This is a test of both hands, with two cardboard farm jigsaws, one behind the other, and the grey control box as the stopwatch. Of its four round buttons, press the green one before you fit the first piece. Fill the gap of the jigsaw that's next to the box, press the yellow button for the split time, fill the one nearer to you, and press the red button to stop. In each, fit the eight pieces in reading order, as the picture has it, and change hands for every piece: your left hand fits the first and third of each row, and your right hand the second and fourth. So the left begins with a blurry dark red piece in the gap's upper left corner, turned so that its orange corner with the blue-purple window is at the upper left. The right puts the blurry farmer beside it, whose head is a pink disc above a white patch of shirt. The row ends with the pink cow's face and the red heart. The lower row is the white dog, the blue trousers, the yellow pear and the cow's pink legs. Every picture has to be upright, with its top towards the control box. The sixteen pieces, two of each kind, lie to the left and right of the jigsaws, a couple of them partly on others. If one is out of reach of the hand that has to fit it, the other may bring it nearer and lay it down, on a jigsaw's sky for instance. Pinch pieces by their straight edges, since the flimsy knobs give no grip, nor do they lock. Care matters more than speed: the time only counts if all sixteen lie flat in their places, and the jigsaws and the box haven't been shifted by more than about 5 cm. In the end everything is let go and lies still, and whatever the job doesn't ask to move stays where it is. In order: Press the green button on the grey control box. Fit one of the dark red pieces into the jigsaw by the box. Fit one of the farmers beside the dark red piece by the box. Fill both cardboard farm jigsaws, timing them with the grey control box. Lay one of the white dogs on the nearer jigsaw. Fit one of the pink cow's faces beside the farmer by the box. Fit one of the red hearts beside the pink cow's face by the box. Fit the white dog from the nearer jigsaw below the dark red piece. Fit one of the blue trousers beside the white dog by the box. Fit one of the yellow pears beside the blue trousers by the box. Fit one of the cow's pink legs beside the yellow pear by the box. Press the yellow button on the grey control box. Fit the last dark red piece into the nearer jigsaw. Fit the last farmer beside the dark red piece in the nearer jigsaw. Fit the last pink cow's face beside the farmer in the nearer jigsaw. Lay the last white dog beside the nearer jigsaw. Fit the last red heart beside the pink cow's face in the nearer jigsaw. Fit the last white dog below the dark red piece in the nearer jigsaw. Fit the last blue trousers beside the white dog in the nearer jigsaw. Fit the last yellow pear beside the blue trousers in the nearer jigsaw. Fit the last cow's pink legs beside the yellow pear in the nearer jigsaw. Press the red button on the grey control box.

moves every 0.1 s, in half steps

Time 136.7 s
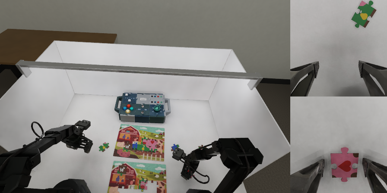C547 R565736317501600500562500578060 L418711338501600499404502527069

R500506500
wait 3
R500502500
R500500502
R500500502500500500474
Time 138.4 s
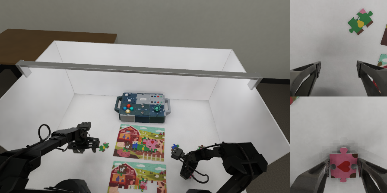C547 R562732316501600499561501579043 L429714336502600501401502487062

R394474466502472500490 L611536451498400502500
R363482456502462502490 L615540449498394502500
R349488447500456500490 L613542447498394500500
R343492449502456502490 L609544448498396500500
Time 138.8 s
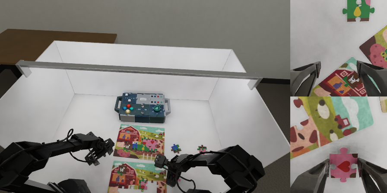C547 R542729309501600499546501589043 L446719330503600502428504431062

R341498451502454502490 L607544450498400500500
R365502460502458502490 L592542461500416502500
R386504467502460502490 L578538469500432502500
R421506483502466502490 L551534481500456500500
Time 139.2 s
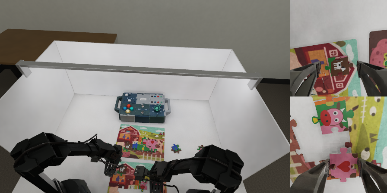C547 R518730301502600499519500598043 L464727321502600503482503402062

R443508489502472502490 L533530488500472500500
R466510496502480502490 L514526493500488502500
R478510501502486502490 L504520496
R484510505502492504490 L500516498
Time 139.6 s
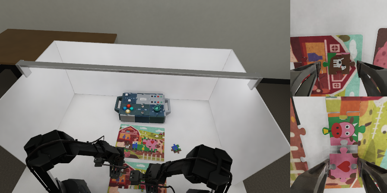C547 R514733299503600499510500600043 L467731320502600503490503401062

R486508505502494504490 L500512498
R486506505502496504490 L500508498
R488504503 L500504498
R488500503
